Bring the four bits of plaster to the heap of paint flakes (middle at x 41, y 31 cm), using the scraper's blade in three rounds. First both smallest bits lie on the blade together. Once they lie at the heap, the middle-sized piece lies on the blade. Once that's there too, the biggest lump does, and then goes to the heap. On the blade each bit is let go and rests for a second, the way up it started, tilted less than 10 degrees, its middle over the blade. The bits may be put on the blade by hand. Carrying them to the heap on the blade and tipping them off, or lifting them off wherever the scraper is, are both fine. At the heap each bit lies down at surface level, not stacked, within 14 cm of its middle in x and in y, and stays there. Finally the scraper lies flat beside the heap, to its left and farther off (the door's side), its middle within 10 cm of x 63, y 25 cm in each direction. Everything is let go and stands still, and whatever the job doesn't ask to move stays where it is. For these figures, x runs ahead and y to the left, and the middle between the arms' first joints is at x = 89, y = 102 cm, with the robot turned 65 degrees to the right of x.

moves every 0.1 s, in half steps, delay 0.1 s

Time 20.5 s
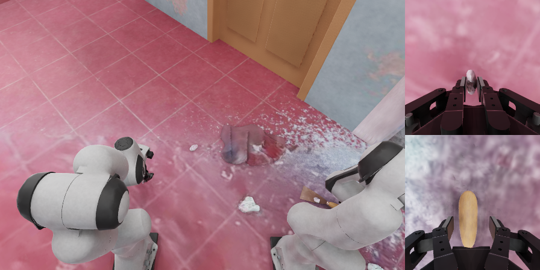C557 R660792335497600499454498411052e619632305 L428778366500600499595499468016e434627293

R510518510 L506470503
R510514510502500496460 L535464508501514502490
R510512510502500496460 L561462509498524501490
R508512509502500496460 L567466508498524501490
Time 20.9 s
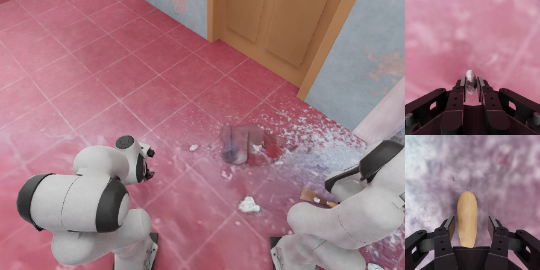C557 R660793336498600499454498411043e620632306 L430776368500600500594500465016e435627292

R508512509501500497462 L578474508498526501490
R504512507501500497471 L583482508498528501490
R503512505500500500473 L582488506498528501490
R501512502500502500473 L587492507497530502490
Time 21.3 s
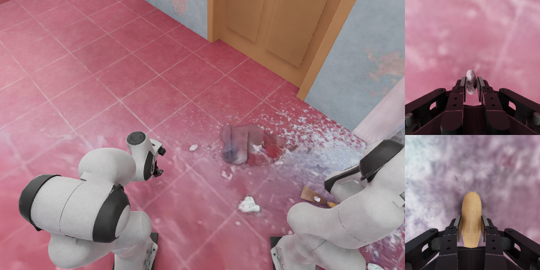C557 R661793337499600500454500411027e621633306 L443773371500600501587501450016e436627290

R500510500498502501473 L591496510497530502490
R500510500 L587500510494528501490
R500510500 L588502512494530501490
R500510500 L589502514495530503490
